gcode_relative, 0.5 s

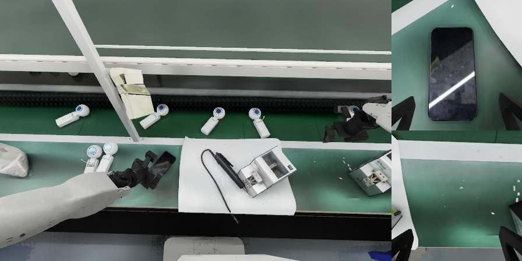R 519 -517 199, 1 0 -100, 1 -100 0, 90. L 436 241 68, 48 -35 -80, -59 -80 0, 89. Base. Head 0 60. Camera 163 62 899, 50 -1 -87, -1 -100 1

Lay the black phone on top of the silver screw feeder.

T1 G91 G1 X0.0 Y0.0 Z0.0 A0.0 B0.0 C0.0 S88.7
M100 (base) 13.5 0.7 0.0
